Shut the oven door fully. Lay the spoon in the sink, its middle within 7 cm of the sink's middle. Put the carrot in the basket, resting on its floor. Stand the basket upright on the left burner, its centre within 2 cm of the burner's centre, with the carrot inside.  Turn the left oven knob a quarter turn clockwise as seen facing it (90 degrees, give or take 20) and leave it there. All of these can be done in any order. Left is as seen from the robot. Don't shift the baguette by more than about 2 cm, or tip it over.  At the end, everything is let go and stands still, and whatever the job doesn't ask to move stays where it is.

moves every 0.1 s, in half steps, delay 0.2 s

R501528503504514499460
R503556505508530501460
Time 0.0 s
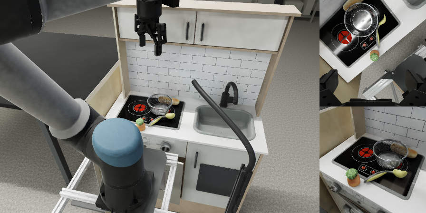C538 R494579428498600499559500419085

R503596505513552500460
R504630508516570501490
R504652508520582503465
R504664508523590501479
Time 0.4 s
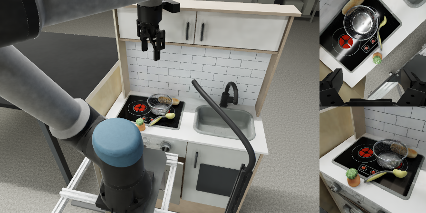C538 R495587429499600503547503412059

R504670508525594502493
R504672508525596502493
R502674507525594502500
R502674507525594502500
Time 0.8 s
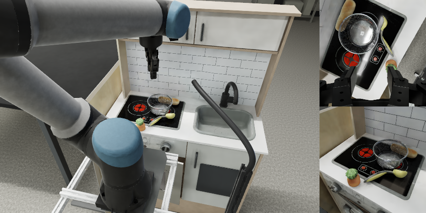C538 R496606430502599513511513401038

R501654504520582503500
R499634502518570502500
R498594499512548502500
R497560497508530503500
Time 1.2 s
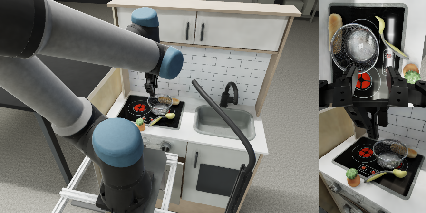C538 R497625432508597521475523406038

R496536494504516501500
R496520494499508502500
R496512494
R496508494
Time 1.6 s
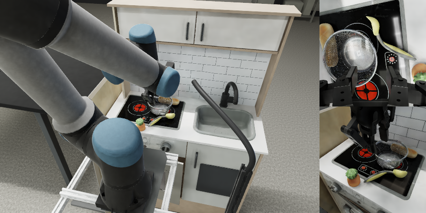C538 R497632432510597524463526411038

R495506496
R497504497
R497502497
hold
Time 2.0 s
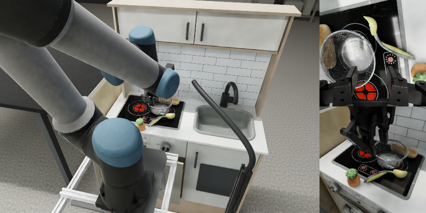C538 R496633432510597523462525411038

hold
hold
hold
hold
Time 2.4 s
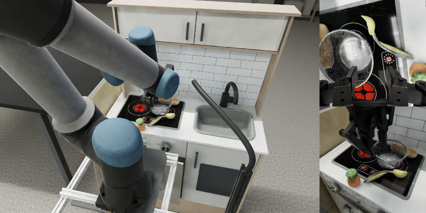C538 R496633431509597522462524411038

hold
R504528508
R506556513
R509576518
R509588518
R506572513
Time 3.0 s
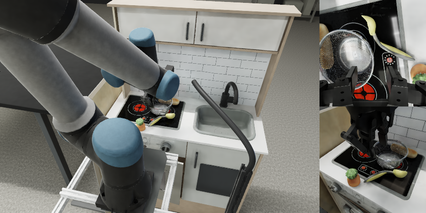C538 R497636432510597523463525411038

R503554510
R501534504500500500462
R501522503500500500462
R500512500500500500462
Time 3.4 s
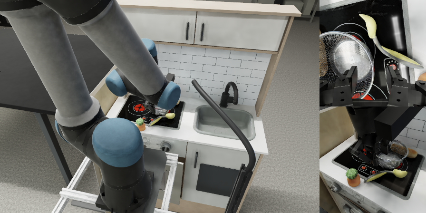C538 R497644434510597523463525411038

R500508500
R500506500500500500473
R500504500500500500488
R480490504
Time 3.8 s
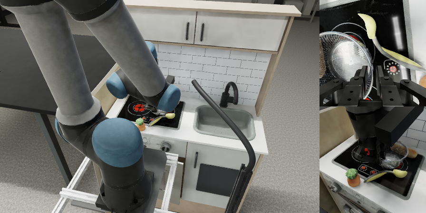C538 R497646434510597523463525411005

R461476508
R442476510
R430478514
R443484512
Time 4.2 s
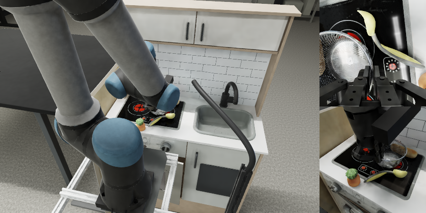C538 R495645435510597523463525410005

R461488510
R478492507
R490492505
R496494505
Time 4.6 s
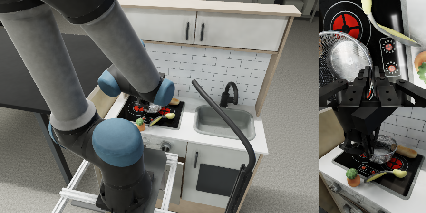C538 R488643436510597523463525410005

R501494504
R501494504
R503496503
hold
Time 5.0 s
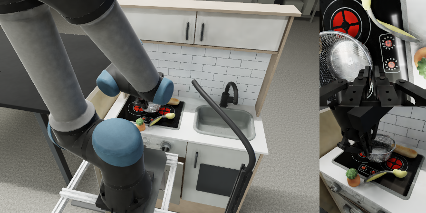C538 R487643436510597523463525410005

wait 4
R478502503
R455504508
R432506515
R414508517
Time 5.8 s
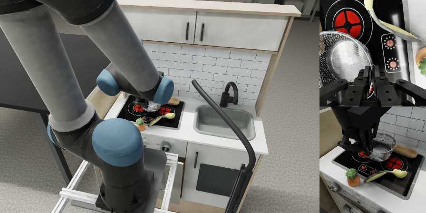C538 R487642436510597523463525411005

R425514515
R441520512
R459520507
R475518504
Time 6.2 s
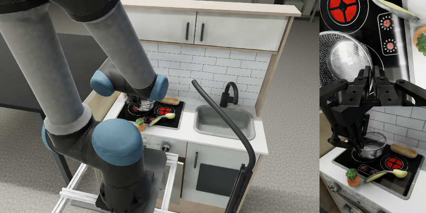C538 R478643438510597523463525411005

R484514503
R491510501
R494508500500500500526
R496506499500500500526
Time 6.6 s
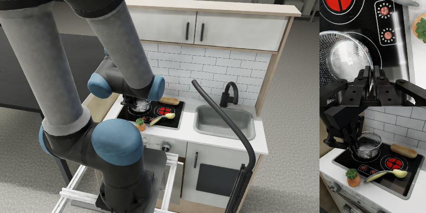C538 R475645439510597523463525411005

R496504499500500500526
R497504497499500502526
R497504497499500502516
R497502497
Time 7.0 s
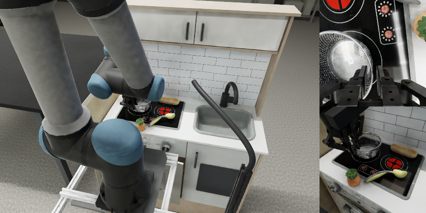C538 R475646439510597524463526411028

hold
hold
hold
hold
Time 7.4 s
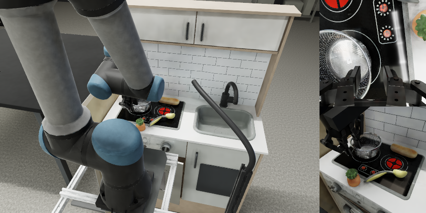C538 R474646439509597523463525411030

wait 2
R501466490498502499500
R499434477
R519426431480508508535
R540430387466514514535
R552448372460516518535
R554466371458516519535
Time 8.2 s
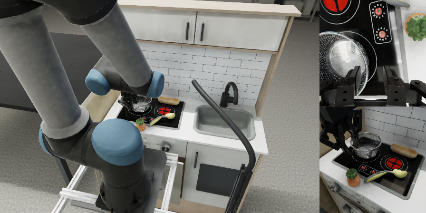C538 R475640434508598518461520410030

R541480404470512515524
R525488439480508510509
R515492467489504507500
R509494486
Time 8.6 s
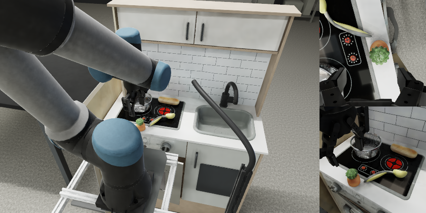C538 R481636419501600502454502411065

R506496496
R504496501
R503496503
R501498503
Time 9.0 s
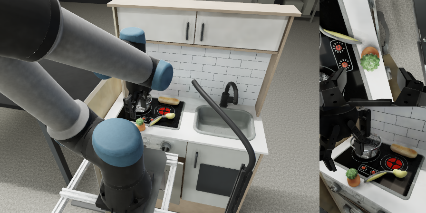C538 R482636417500600500453499412065

hold
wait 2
R499522502
R499544502
R499572502
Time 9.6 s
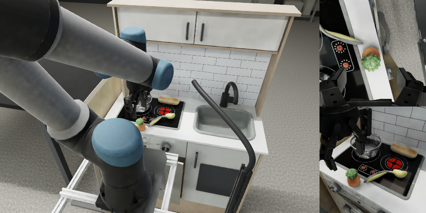C538 R482635418500600500453500412065

R498592499
R499592497
R497584497
R496564494
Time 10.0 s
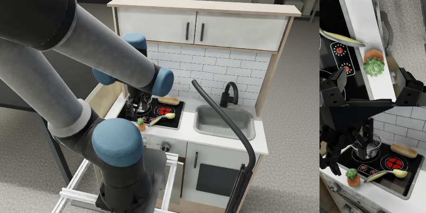C538 R483643419500600501453501412065

R496546494
R496530494498500499460
R496520494498500499460
R496514494498500499460
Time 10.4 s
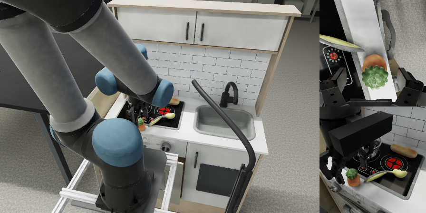C538 R483650419500600501453501412065

R496510492
R496508492497500501460
R496506492497500501461
R500500500500500500469
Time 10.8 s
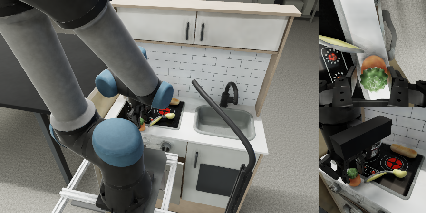C538 R483651419501600501453501412032

R500500500500500500469
R500500500500500500469
hold
R498476506
R498452512
R495422534
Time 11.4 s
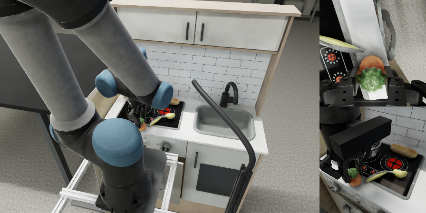C538 R483651419501600500453501412031

R492400554
R490402560
R491408558
R492434542
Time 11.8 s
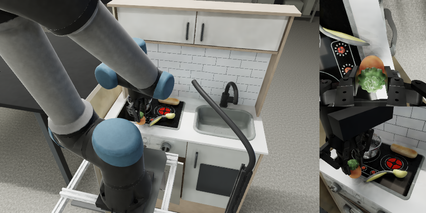C538 R482642423500600500453500412031

R495456528
R497474516
R497486508
R499492504
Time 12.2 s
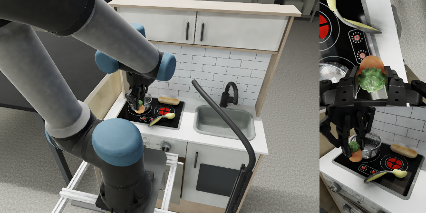C538 R482635428500600500453500412031

R499496502
hold
hold
hold
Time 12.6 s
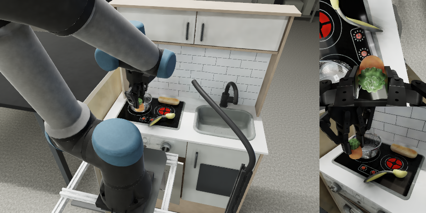C538 R481634428500600500453501412031

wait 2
R499500510500518500490
R499500523500536500490
R496500537500562500490
R496502549500580500490
R495502558500594500490
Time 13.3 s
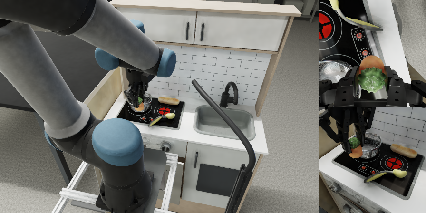C538 R481634430501600500446501416031

R494502561500602500490
R495502564499606502490
R495502566499608502490
R495502566499610502490
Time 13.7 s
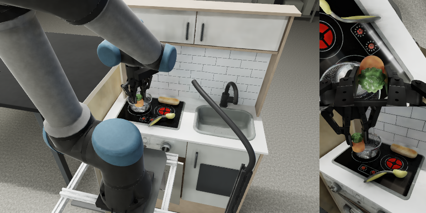C538 R481634437501600500418501443031

R495504566499610502490
R493516565500606500490
R493530563500602500490
R493556551500580500490
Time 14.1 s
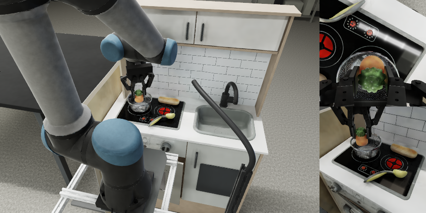C538 R480634444500600500401500486031

R496580537500558500490
R497590522500536500490
R498592512500520500490
R499574504499510502490
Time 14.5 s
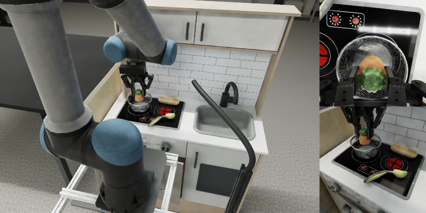C538 R480640450501600500402501518031

R498554499
R497536497
R497522495
R497516495497500501514
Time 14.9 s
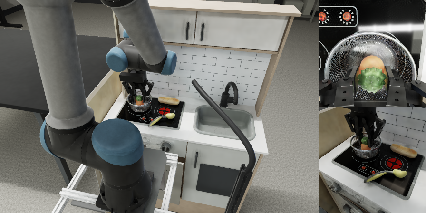C538 R480648451501600501402500522031

R499512496497500501514
R499510496497500501514
R499508496500500500514
R499504496500500500513
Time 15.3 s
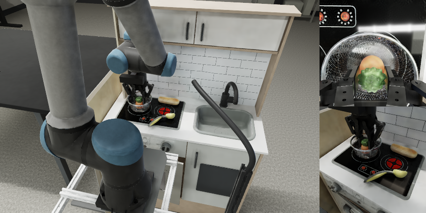C538 R479649451500600500402500522033

hold
hold
hold
hold
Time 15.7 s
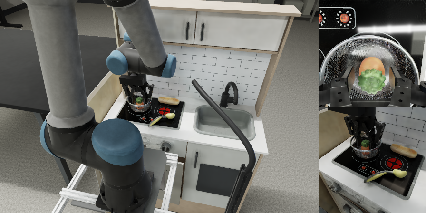C538 R479650451500600500402500522045

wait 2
R499464502
R499430502
R486414468501500496500
R470406433502500494500
R453432389501500490500
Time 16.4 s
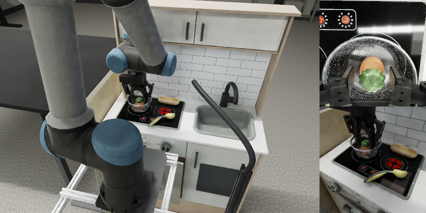C538 R479646450500600500402500522045

R439458357502500488500
R429490336501500484500
R426512325501500484500
R428548332502500482500
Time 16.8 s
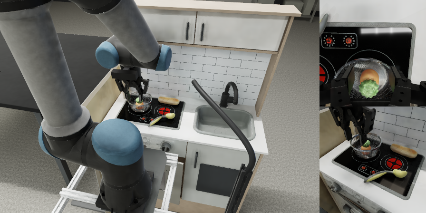C538 R474637437504600501402504522045

R433578342505498480500
R446592374506498483500
R458598401505498485500
R474574434504498489500
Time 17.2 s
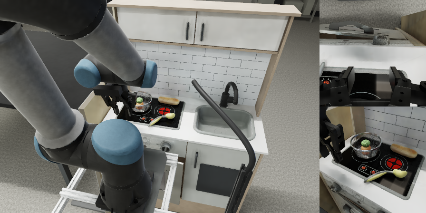C538 R465644417512599502403511522045

R484550459503500492500
R491528476
R496514488
R498508493
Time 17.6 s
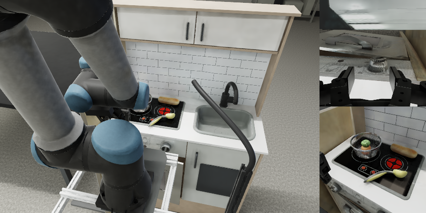C538 R462652410516599504403515522045

R499504497
hold
hold
hold
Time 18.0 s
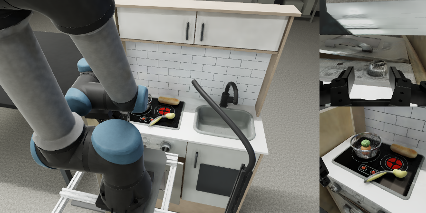C538 R462653409516599504404515522045

hold
hold
R498528506
R494558511
R497584516
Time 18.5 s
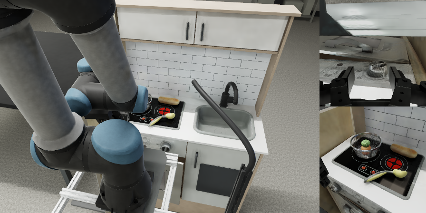C538 R462653409517599503404515522045

R500602519
R501596517502500501500
R499586515504498499500
R496572511
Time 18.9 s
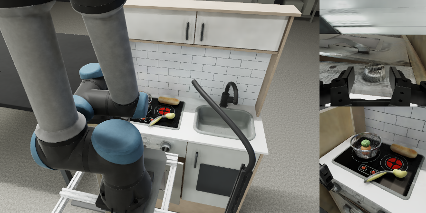C538 R461663411516599504404515522045

R493560508
R494554504
R497552501
R502552501
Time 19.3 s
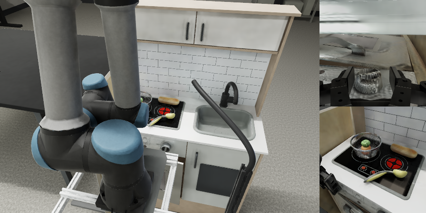C538 R461672413517598505404515521045

R502552501
R499540502
R497528501
R504516499
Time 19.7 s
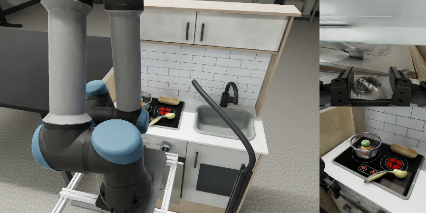C538 R462678413518598505404516521046

R511506498
R513502500
R511500499
R506500500
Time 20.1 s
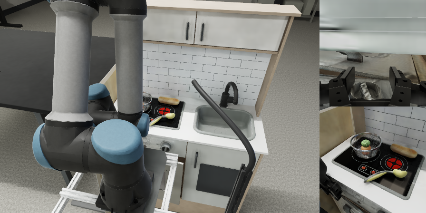C538 R462680413517598505404516521045

hold
hold
hold
hold
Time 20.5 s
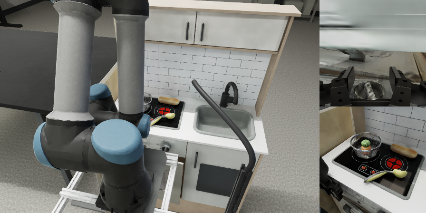C538 R463680413517598506403515521045

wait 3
R494472492496502501500
R490444486493502502500
R491404482490502503500
R492374480492502504500
